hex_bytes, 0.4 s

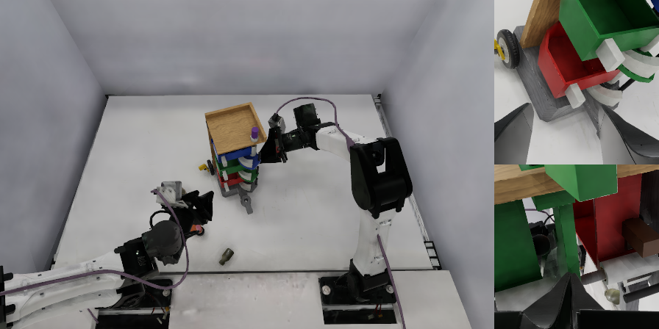R 36 723 465, -95 32 -7, 31 95 5, 0. L -112 680 329, 23 9 97, 91 -36 -19, 44. Camera 852, 1 85 53, 100 -1 0

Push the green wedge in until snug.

8248027EB800800800FFF7FD803809800800800842
